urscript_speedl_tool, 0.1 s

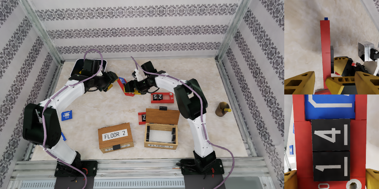R -95 809 565, -80 60 0, 56 74 37, 70. L -176 727 575, 49 70 52, 66 -69 31, 44. Camera 893, -2 83 56, 100 3 0

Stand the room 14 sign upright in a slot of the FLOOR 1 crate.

speedl(in_tool([-0.002, 0.018, 0.011, -0.01, -0.03, 0.02]), a=5) # right
rq_move(93) # right
speedl(in_tool([-0.002, -0.004, 0.008, 0.00, 0.00, 0.00]), a=5) # left
rq_move(133) # left
